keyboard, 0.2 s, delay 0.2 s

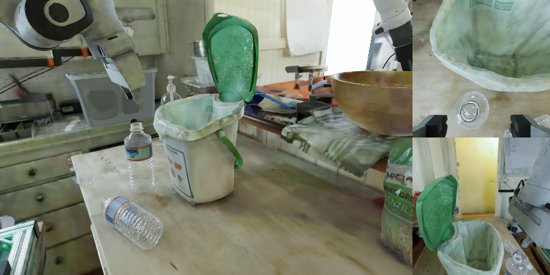R -185 121 636, 25 96 14, 51 -1 -86, 56. Camera 383, -1 35 94, 100 4 0

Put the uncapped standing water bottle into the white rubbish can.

> a2
